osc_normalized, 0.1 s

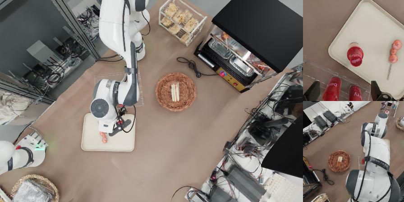R 309 -464 274, 0 0 -100, -24 -97 0, 75. Camera 525 -410 1214, -14 16 -98, 75 67 0

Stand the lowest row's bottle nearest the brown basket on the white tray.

done
